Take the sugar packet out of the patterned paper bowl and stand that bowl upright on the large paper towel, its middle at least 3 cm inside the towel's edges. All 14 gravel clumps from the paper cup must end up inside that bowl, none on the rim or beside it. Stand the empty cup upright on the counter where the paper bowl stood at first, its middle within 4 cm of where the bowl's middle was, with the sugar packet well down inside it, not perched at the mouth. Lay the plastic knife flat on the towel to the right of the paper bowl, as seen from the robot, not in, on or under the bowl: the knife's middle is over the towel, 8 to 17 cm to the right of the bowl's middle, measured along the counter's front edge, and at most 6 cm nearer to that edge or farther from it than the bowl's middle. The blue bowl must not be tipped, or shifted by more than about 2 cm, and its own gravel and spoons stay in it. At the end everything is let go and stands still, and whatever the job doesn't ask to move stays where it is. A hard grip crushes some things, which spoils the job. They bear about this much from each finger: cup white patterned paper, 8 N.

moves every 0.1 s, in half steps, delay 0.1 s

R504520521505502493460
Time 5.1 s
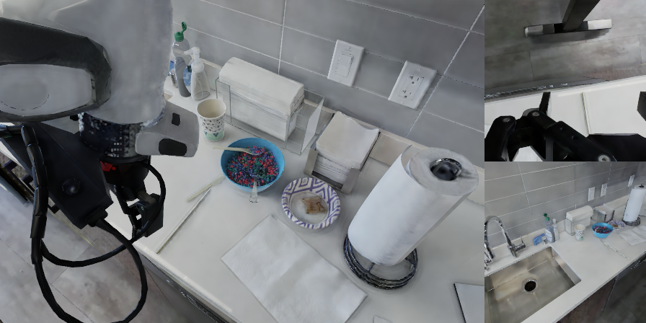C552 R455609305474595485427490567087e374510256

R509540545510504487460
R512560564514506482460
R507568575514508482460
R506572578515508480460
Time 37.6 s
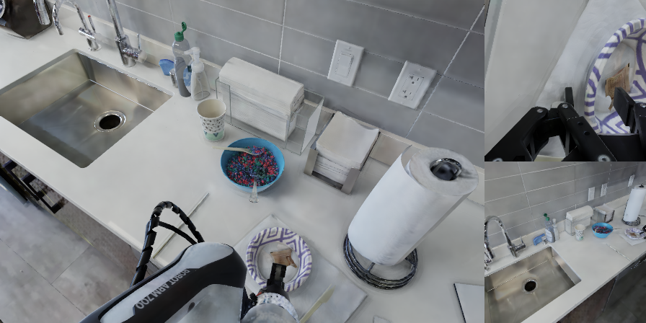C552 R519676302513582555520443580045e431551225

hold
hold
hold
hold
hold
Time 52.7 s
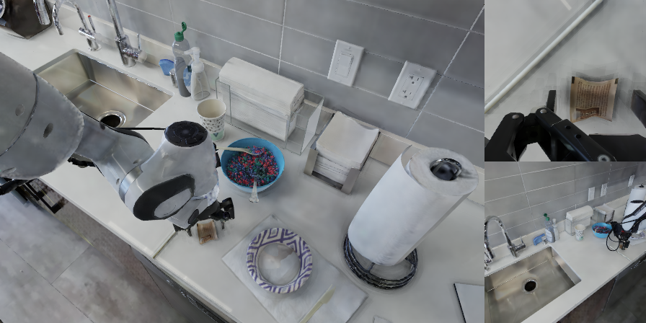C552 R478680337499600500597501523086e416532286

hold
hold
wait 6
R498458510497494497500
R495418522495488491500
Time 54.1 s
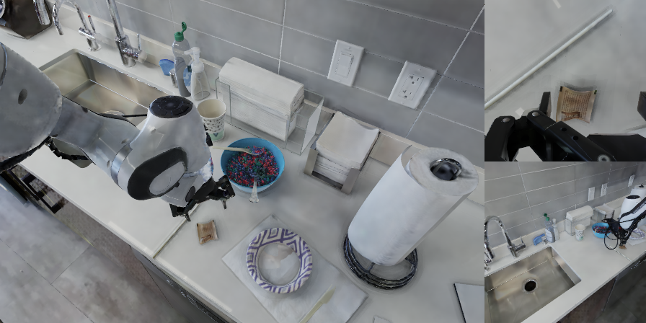C552 R478671347510599497592492538087e409529289

R467482547475460472500
R476482546478460471500
R483482549478462469500
R489480552479462467500
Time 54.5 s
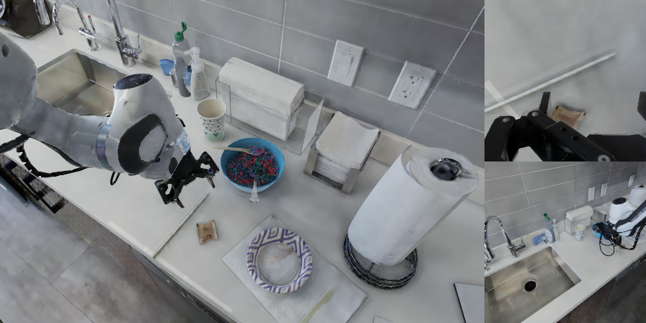C552 R472669356525596491580485559087e402529295

R489482556479460467500
R490486559477460466500
R492488560477460466500
R496490561478462465500
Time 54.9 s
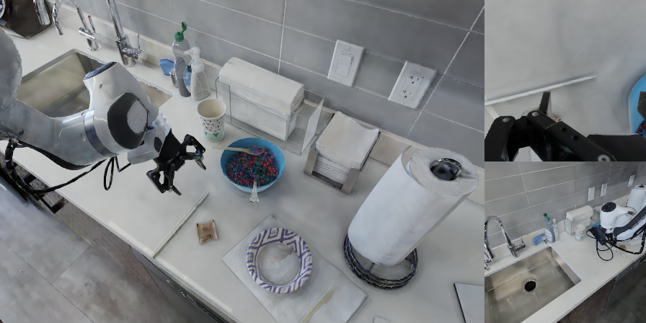C552 R469667366541591491562480576087e397529300

R497490564480462465500
R499490565480460465500
R498490566481460464500
R498488566481460464500
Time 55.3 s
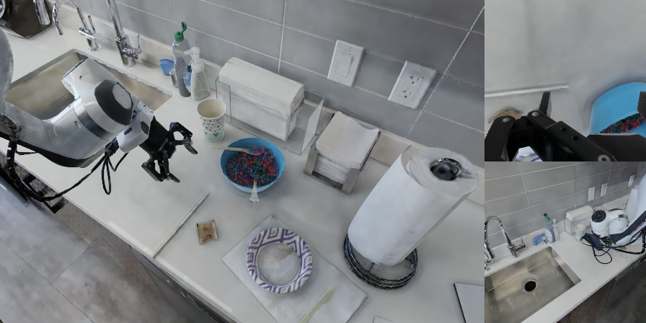C552 R466665376556583493541480589087e392531306

R497488568481460464500
R496488570481460464500
R498488571481458464500
R497488573483458463500
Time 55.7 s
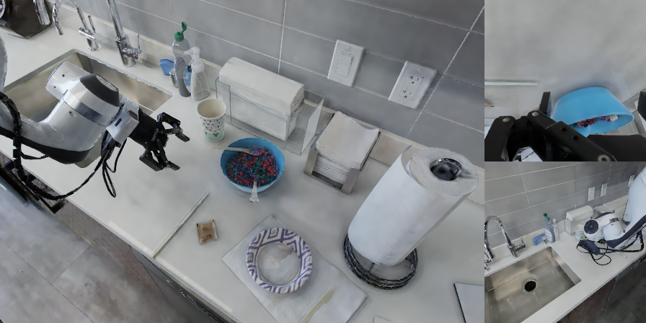C552 R463664385567574499520484597087e388534310

R497488573483458463500
R495488574484458465500
R499492584485458463500
R504496588485462463500
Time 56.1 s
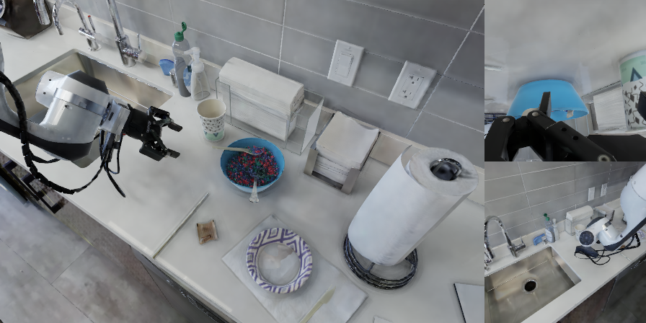C552 R460662397578562510493492599087e383538316

R509498571491472470500
R518508564495482476500
R524512556497488481500
R530512552498492484500
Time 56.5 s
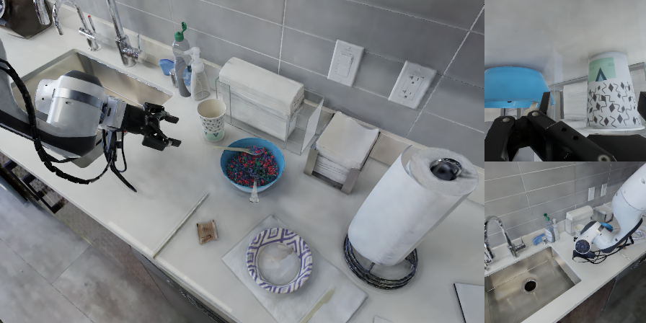C552 R460663406583554517482498598087e381543320

R528512547500492485500
R525510543499492487500
R522506535499494487500
R519504532498494488500
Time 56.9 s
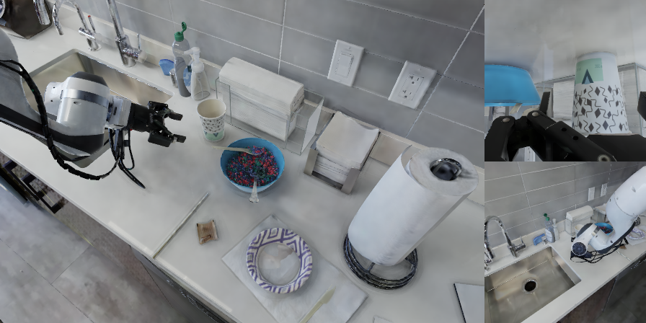C552 R462665411584550518480498598087e381547323

R518502529498494488500
R519502527498494488500
R519502527500494489500
R517502522499496491500
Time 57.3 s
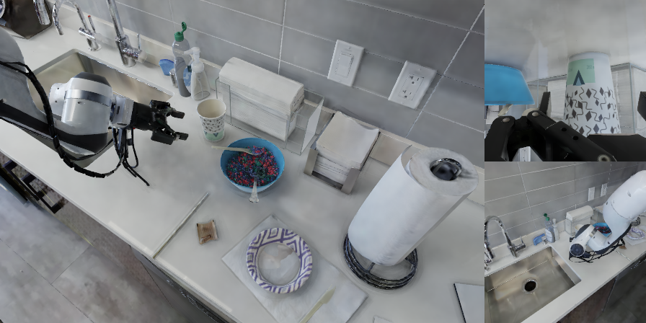C552 R463666414585548519479499598087e382550325

R515500515499496493500
R513498510499496493500
R512496507499496493500
R511496505499496493500
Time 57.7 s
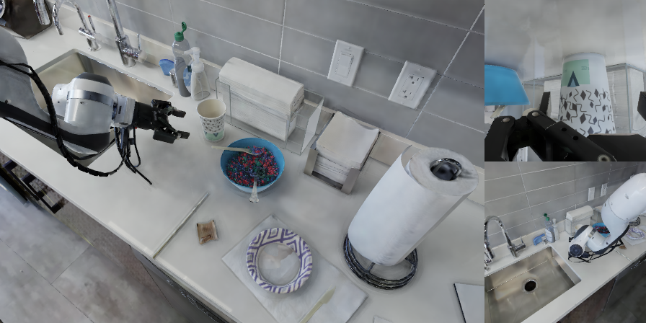C552 R463666416586548519479498598087e382552326

R511496505499496493500
R509498504
R506500502
R504502502
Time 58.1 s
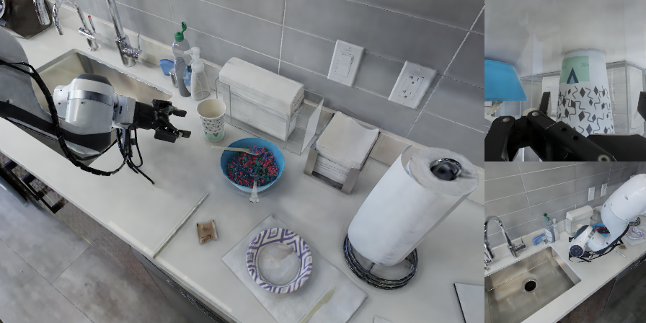C552 R465666416587545521477500597087e382552326

hold
hold
hold
hold
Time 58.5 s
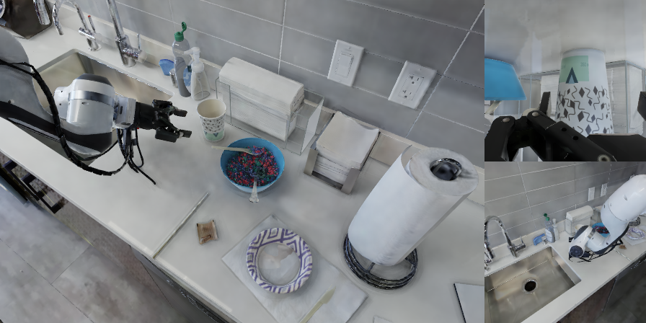C552 R465666416587545521477500597087e382552327

hold
hold
hold
hold
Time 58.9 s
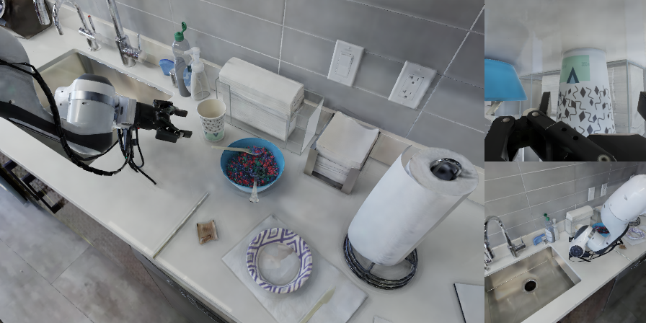C552 R465666416587545521477500597087e383553327

R522502514499506502500
R547504528499512502500
R566506530499512502500
R572510526497510501500
R566512519495506502500
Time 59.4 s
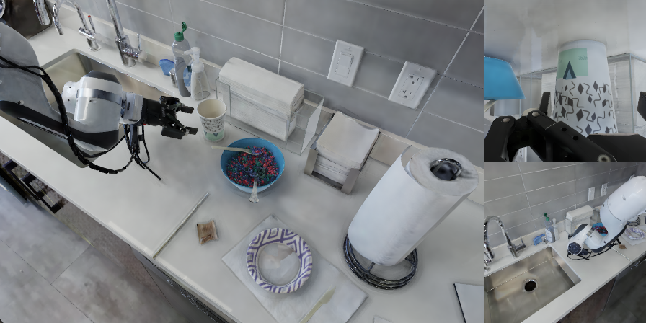C552 R472665419588544518481498598087e385556328

R556512517495504502500
R533510514
R523510516496500505500
R520510515498498506500
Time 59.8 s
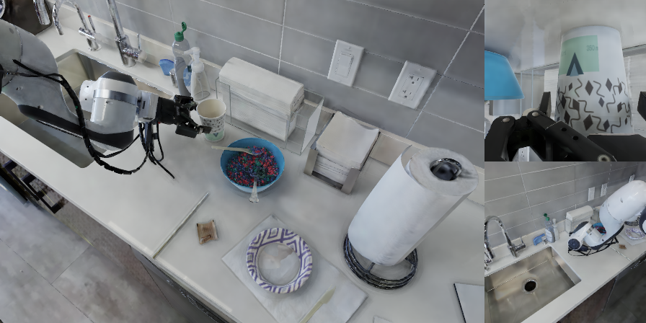C552 R480665420589543516483499599087e389560328

R515510515497498507500
R516510513497498507500
R517508511495498507500
R515508511495500507500
